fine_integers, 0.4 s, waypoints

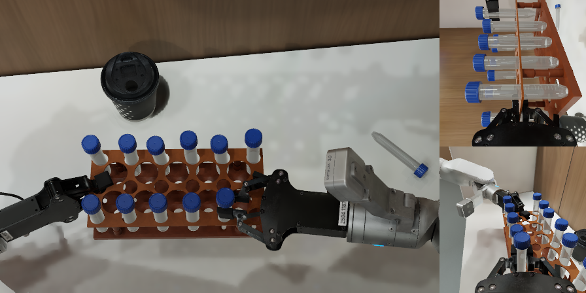R 468 -3 240, 24 96 -14, 97 -25 1, 13. L 527 150 199, 35 -94 0, 0 1 -100, 4. Camera 208 35 970, 42 -4 -91, -10 -100 0
46850,-279,24019,-14987,-11821,-13194,1281,52683,14976,19884,-3657,20295,-20183,393

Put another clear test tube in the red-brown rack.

46871,-257,22598,-15017,-11825,-13181,0,52685,14977,19888,-3663,20307,-20165,0
